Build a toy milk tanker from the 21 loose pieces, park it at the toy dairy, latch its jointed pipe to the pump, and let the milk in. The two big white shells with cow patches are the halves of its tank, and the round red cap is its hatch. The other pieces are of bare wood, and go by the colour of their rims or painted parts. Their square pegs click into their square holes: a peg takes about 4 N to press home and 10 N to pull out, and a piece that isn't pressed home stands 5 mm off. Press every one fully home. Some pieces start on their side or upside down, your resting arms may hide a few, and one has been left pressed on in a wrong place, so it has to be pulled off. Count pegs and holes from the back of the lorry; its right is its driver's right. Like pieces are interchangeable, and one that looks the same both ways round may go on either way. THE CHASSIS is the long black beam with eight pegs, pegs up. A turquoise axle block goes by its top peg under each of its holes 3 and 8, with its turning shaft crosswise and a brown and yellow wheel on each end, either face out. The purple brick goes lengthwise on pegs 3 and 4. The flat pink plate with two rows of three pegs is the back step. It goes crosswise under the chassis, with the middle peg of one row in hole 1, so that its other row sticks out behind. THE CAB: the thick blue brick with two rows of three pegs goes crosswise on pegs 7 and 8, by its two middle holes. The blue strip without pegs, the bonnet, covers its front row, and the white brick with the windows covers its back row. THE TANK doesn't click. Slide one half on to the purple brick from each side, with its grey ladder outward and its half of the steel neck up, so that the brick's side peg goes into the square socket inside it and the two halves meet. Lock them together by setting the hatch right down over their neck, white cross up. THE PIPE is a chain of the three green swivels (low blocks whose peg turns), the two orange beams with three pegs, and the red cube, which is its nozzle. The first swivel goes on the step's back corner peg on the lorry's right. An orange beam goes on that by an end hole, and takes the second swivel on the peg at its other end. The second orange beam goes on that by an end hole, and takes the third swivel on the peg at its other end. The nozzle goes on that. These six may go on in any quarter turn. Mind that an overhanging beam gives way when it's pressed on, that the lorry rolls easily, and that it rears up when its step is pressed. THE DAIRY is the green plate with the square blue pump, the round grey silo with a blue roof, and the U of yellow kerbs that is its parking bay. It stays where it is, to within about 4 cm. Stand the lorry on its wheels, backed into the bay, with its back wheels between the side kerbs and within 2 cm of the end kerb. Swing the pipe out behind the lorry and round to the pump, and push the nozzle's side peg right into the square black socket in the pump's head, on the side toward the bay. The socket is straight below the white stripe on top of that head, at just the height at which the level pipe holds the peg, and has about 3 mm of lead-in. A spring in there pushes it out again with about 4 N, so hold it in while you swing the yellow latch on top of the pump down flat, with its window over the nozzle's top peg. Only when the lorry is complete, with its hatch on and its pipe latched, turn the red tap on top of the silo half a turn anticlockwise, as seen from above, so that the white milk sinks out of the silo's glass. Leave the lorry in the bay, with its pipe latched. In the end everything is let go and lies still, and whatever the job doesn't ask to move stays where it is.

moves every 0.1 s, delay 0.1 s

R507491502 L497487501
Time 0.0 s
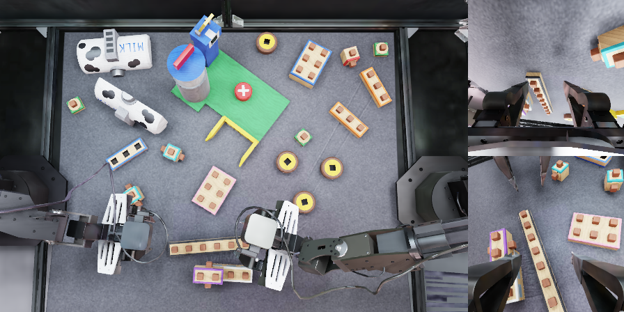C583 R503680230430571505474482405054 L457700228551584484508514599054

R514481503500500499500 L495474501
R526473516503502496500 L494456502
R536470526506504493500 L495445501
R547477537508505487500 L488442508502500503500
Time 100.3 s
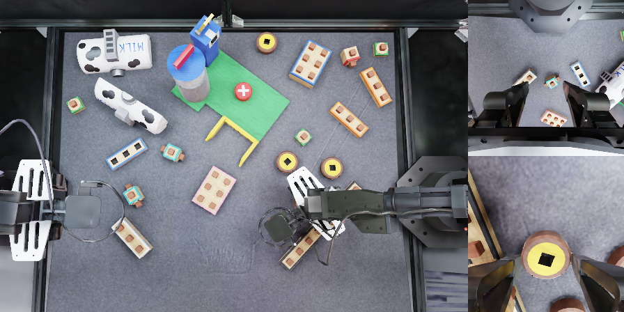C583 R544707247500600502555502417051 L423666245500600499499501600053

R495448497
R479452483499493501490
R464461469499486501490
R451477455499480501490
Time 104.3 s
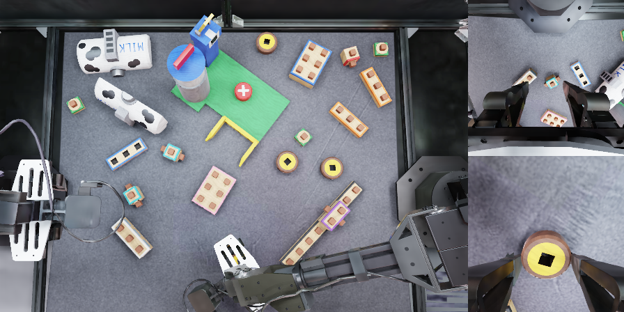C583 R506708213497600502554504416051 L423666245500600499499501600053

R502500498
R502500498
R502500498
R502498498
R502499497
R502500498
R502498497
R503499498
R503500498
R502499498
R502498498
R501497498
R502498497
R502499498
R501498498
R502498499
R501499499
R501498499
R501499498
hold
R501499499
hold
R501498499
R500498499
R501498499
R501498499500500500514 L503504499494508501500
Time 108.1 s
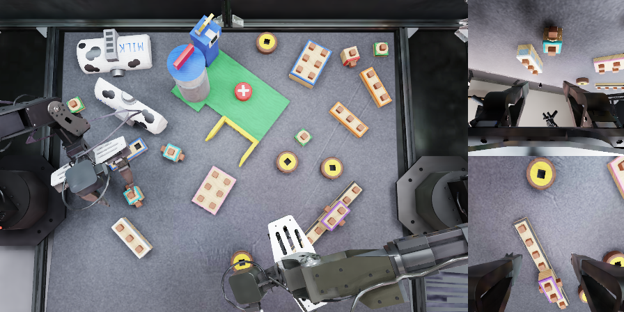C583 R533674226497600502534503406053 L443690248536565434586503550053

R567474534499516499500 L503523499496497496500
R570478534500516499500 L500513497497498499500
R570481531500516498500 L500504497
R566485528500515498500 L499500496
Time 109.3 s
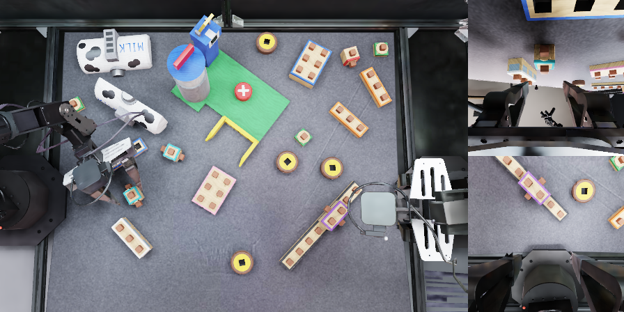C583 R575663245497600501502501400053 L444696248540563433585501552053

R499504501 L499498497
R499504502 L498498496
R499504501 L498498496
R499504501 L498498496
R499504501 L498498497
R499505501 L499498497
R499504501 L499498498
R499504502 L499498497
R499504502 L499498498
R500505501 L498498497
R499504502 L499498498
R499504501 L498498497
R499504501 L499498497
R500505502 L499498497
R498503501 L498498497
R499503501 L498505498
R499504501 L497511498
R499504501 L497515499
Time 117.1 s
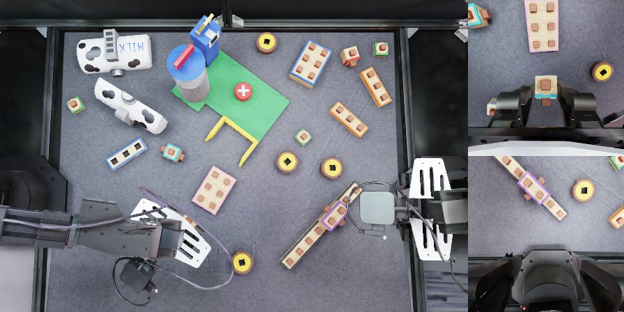C583 R575663245498600501501501400053 L482688233517598511574495433031

R499502501 L566486449523543470490
R500502500 L557488451519539473490
R500503501 L549488453516535475490
R500502501 L531502471509521483490
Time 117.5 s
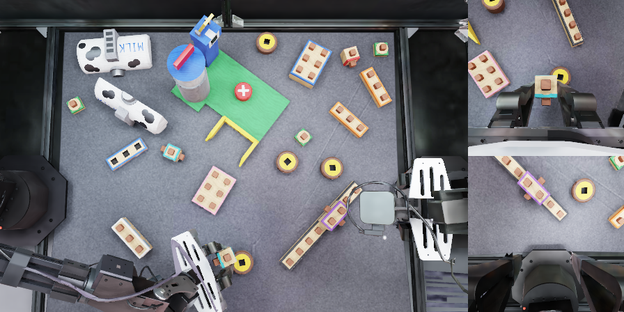C583 R575663245498600501501501400053 L502688218551584517533499405031

R500503501 L517513484504511490490
R499503500 L506520495501504496490
R499502500 L502520498
R500503501 L501509498
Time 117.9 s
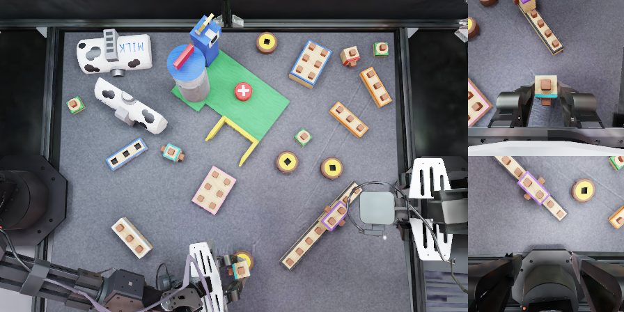C583 R575663245498600501501501400053 L506696214559580515524500403031

R499502501
R499502500 L501495499
R499502500 L500495499
R500503500 L501494498
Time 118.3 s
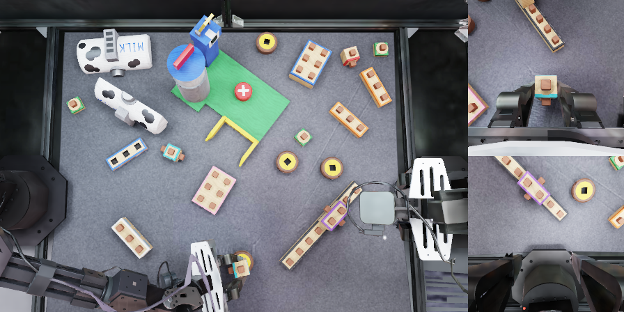C583 R575663245498600501501501400053 L506698214559580515524501403031

R500502500 L500494499
R499502501 L500495498
R500503501 L500494499
R499502501 L500493498
R500503501 L501493498
R499502501 L501492499
R499502501 L501494499
R500503501 L500494498
R500503500 L501493498
R499502501 L501492499
R499503501 L501493499
R500502501 L502494499500500497490
R500503501 L504494499500500495490
R500503500 L503497499501501496490
R500502500 L502499498501502497490
R499502501 L502496498500501497490
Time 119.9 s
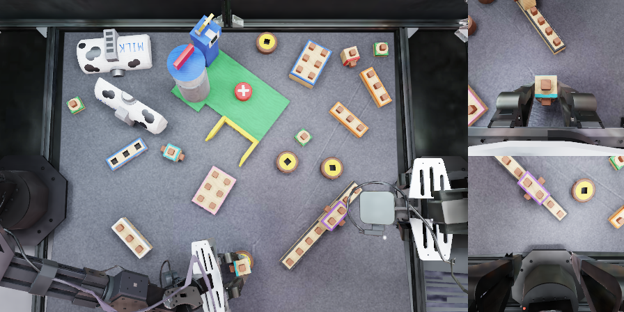C583 R575663245498600501501501400053 L507699215561578516524501403031

R499503501 L500496497
R499502501 L500494497
R500503500 L500494497
R500502501 L500494496
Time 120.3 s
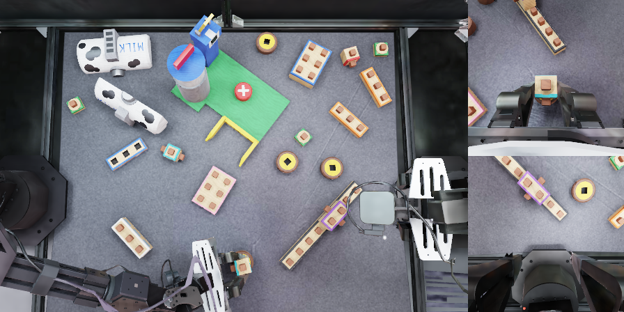C583 R575663245498600501501501400053 L507699215561577516524501403031

R499502501 L500493497
R500502501 L500493497
R500502501 L500494496
R500503501 L500493498
R500502501 L500495498
R499502501 L500493496
R500503501 L500494497
R500502501 L499494497
R500503501 L500494497
R500503501 L500495496
R499502501 L499496496
R499503500 L499498497
R499503501 L499498496
R500503501 L500497497
R499503500 L499497496
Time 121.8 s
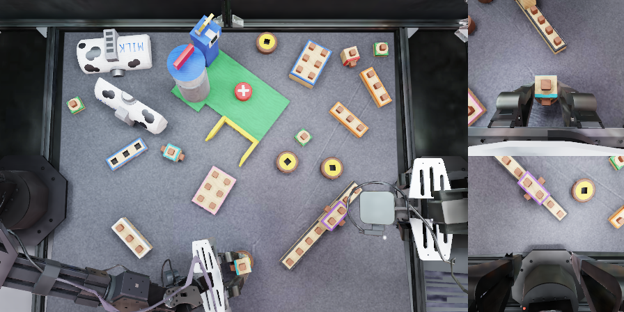C583 R575663245498600501501501400053 L507700215561577516525501403031

R500503501 L499498496
R499502500 L499498496
R499502501 L499497496
R499502501 L498497498
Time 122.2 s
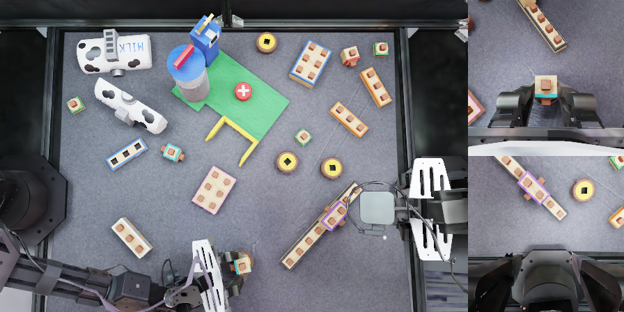C583 R575663245498600501501501400053 L507701215561577516524501403031

R500503501 L498496497
R500502501 L499495496
R499502501 L499494497
R500503501 L500494497
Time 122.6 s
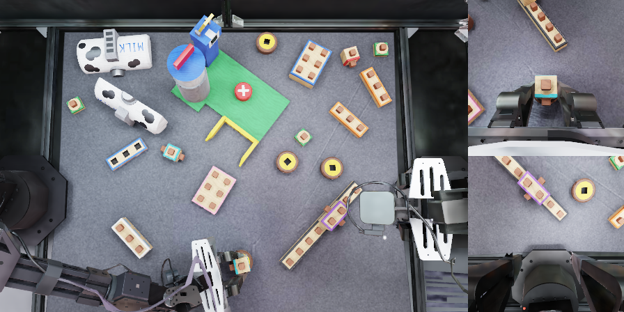C583 R575663245498600501501501400053 L507702215561577516524501403031

R499502500 L500493497
R499503500 L500494496
R499503501 L499494496
R499503500 L500493497
R500503500 L499494496
R499502501 L500493496
R499503501 L500493497
R500502501 L500493495
R499503501 L500492495
R499502501 L500493496
R499502500 L499493496
R499502501 L499497496
R499503500 L499501497
R499502500 L498504497
R499502501 L497506497
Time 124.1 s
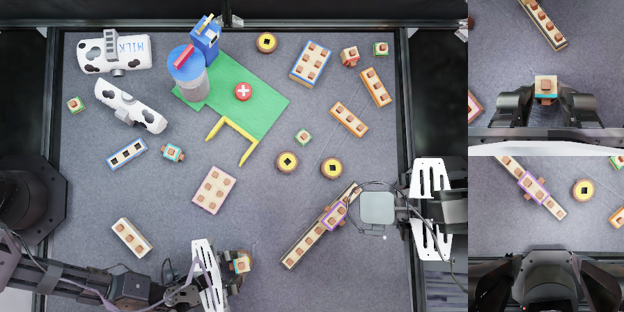C583 R575663245498600501501501400053 L507703215562577516525500403031

R500502501 L497508496
R500503501 L497510498
R499502501 L496508498
R499502501 L496507497
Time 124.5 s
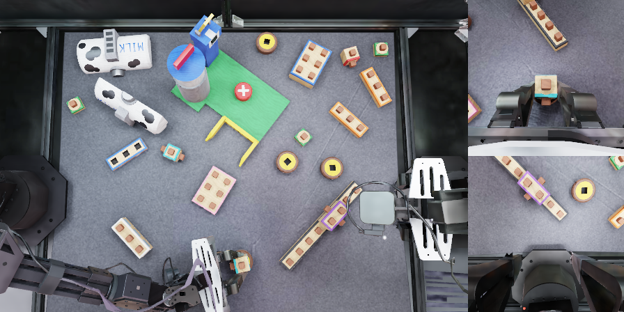C583 R575663245498600501501501400053 L507704215564576516524500403031

R499502501 L496507497
R500502501 L496506497
R499502501 L495507498
R499502501 L495507497
R499502501 L497502497
R499502500 L498498497
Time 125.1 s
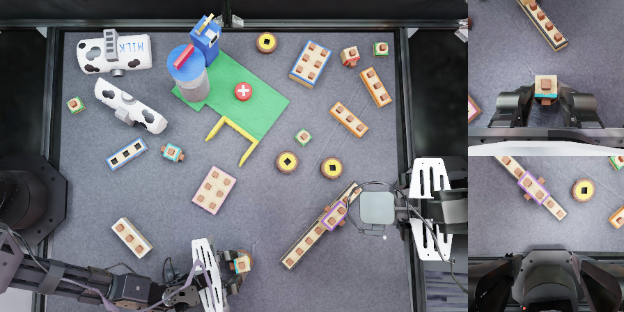C583 R575663245498600501501501400053 L507704215564575516524500403031

R499503501 L498496497
R499502500 L499495497
R500503501 L499493495
R499502500 L498496497
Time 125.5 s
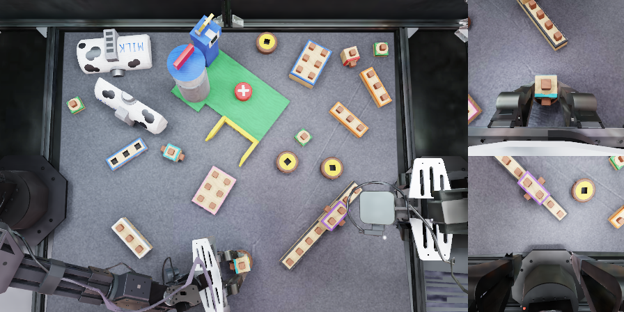C583 R575663245498600501501501400053 L507704215562577516524501403031

R500502501 L500494496
R499503501 L500495498
R499502501 L500494496
R499502501 L499495497
R499502501 L499495497
R499502500 L500495496
L500495497
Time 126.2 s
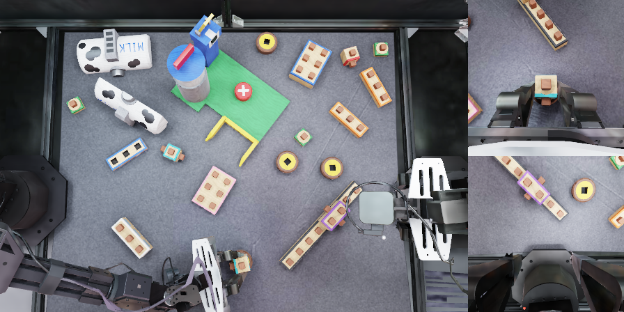C583 R575664245499600501501501400053 L507704215562577516524501403031

L500495498
L500494496
L499495496
L500494496
L500495496
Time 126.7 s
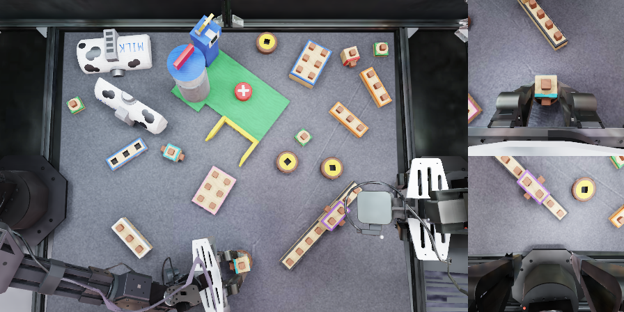C583 R575664245499600501501502400053 L507704215562577516524501403031

L500495497
R490504505500495500500 L500495497500501499524
R480508509500490500500 L500494496500501499524
R463516517500483501500 L493487495500501499520
R451521523499478501500 L487479494
R443525529499474502500 L486463494
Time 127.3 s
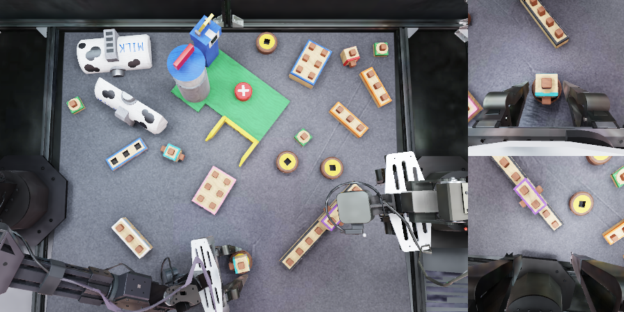C583 R565670250501600501521501402053 L505704215561578516524502403053

R439528531500472502500 L489449493
R439530533500472502500 L488444499496495497500
R439532534500472502500 L488442504493490497500
R445533533500475503500 L478450513485474497500
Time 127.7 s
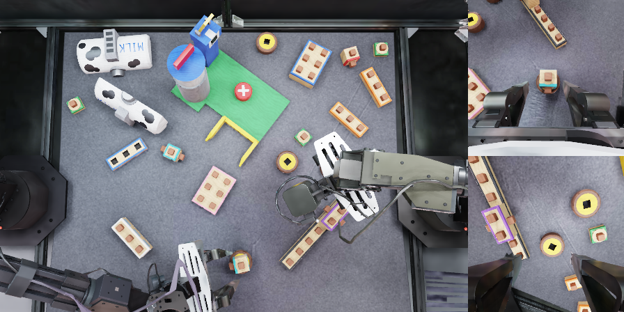C583 R545682262501600501555500417053 L500691216559579518529500404053

R450534530500477503500 L467459521478460497500
R469533519500486503500 L459465526474453496500
R484532508500495503500 L453471528475452497500
R493526502 L451474528475451498500
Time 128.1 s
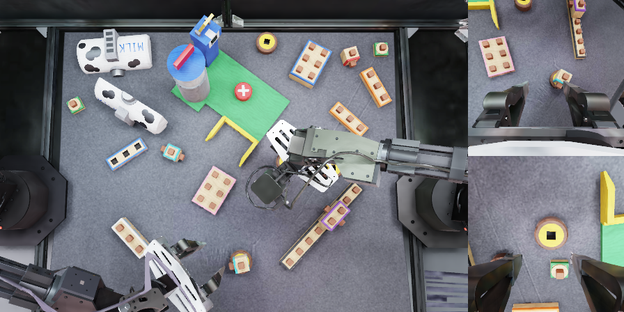C583 R532695270500600501570501429053 L487680224549583526575475438053

R499524498 L449476529475450498500
R501513498 L447478528476449498500
R501504499 L446479529476448499500
R501499499 L444480527477449500500
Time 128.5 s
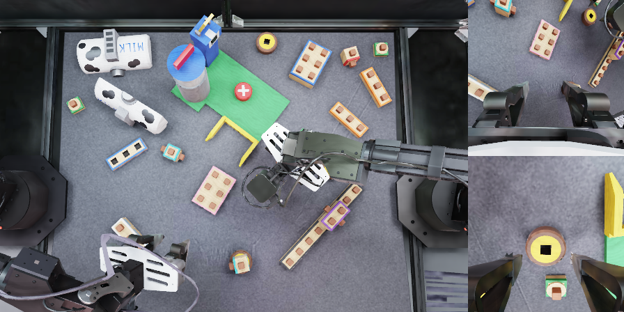C583 R532702270499600501570501429053 L468674232533590528593465505053

R501497498 L444482525478448500500
R501497499 L442483523479447501500
R502498498 L441483521479447502500
R502497499 L439484520481448504500
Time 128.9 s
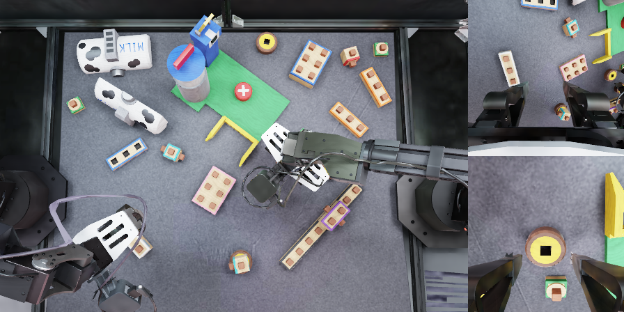C583 R532702270499600501570501429053 L448668239515597519567476570053

R500496499 L438484518481447505500
R502497498 L443487514484453505500
R501497498 L449488512486458505500
R500496499 L465500509491472504500
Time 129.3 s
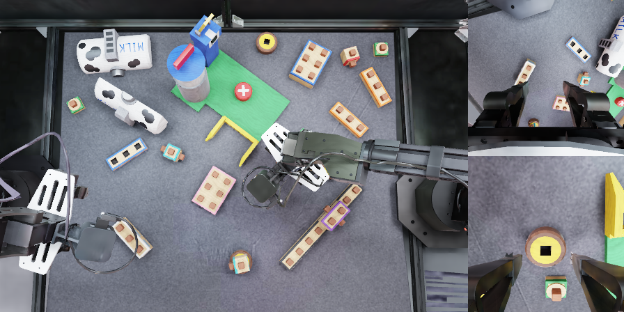C583 R532702270499600501570501429053 L431663244504600506520493598053

R502497499 L479510505494484503500
R501497498 L491511502498493501500
R501497498 L497505501499497500500
R501497498
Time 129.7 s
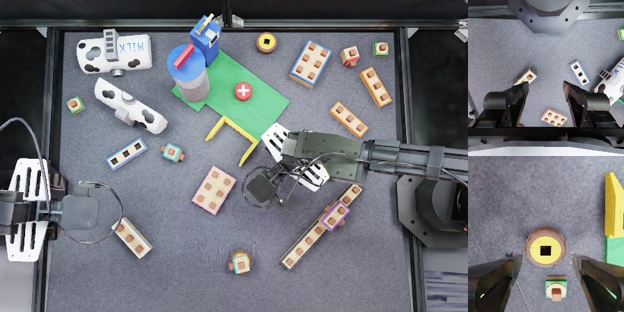C583 R532702270499600501570501429053 L423664245500600500500500600053

R501497498
R501497498
R501497498
R500496499
R501497498
R502497499
R501497499
R501496499
R501496499
R500496498
R502497498
R503502500
R503506501
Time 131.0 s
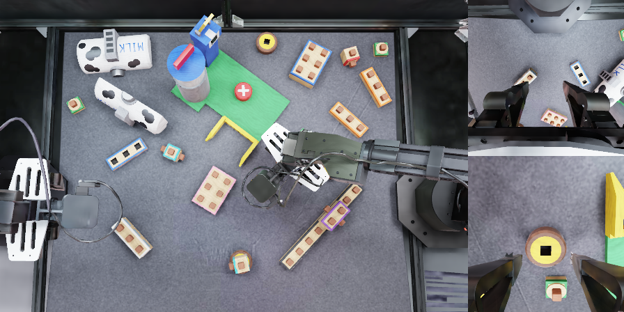C583 R532702270499600501570501429053 L423665245500600499500501600053

R503505502
R502505500
R502505499
R502506499
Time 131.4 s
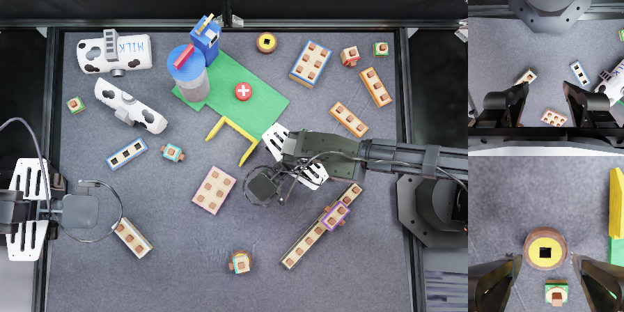C583 R532705270499600501570501429053 L423665245500600499500501600053

R501503499
R502504500
R501504499
R502506499
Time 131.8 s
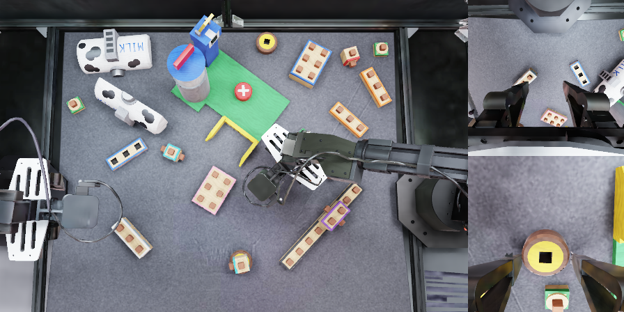C583 R532708270499600501570501429053 L423665245500600499500501600053

R501502498
hold
R502497499
R502497499
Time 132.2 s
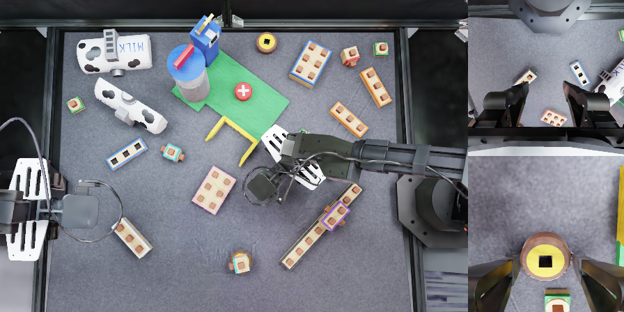C583 R532709270499600500570501429053 L423665245500600499500501600053

R502497499
R501497499
R501496500
R501497499
R501497500
R500496499
R501496499
R502498499
R502497499
R501496499
R500496499
R501497498
R501496499
R501497499
R502497499
R501497499
R501497499
R500496499
R501496499500499501460
R501497499500499501460
R501497498500499500460
R501497498500499500460
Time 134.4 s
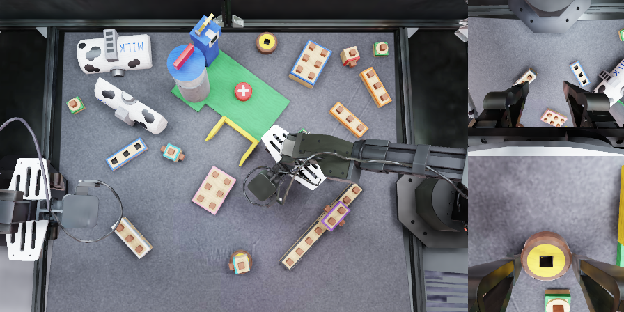C583 R532709270499600500570501429051 L423665245500600499500501600053

R500495500500500501460
R501496499
R501497499
R500497499
R501497500
R500496499
R502497499
R500496499
R500496499
R500496499
R500497499
R501497499
R500496499
R500497499
R501484499
R500472498
R497454498
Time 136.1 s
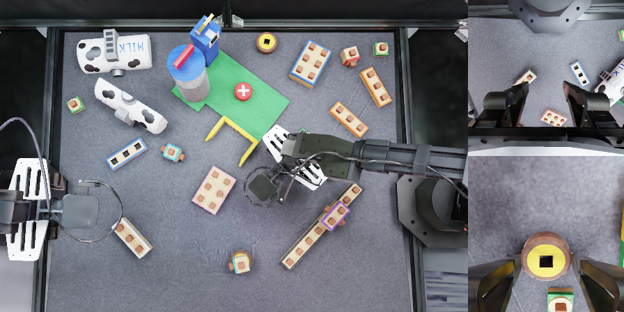C583 R534707270502600500570498429051 L423665245500600499500501600053

R493442497501499503490
R482444480501495504490
R473451463501492504490
R465465444500488503490
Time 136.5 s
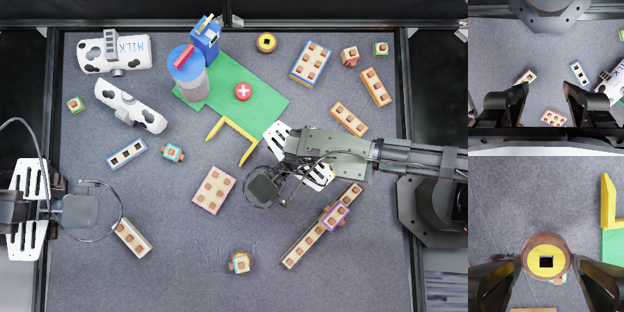C583 R530692266501600500572499431051 L423665245500600499500501600053

R461475434500487503490
R463484430500487502490
R464485429500487502490
R467485428500487502490
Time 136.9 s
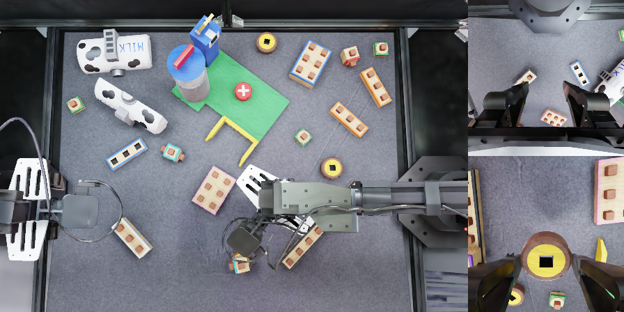C583 R518686243501600500581499442051 L423665245500600499500501600053

R469485427500488502490
R471486430500489503490
R474488433500489503490
R483498455500492503490
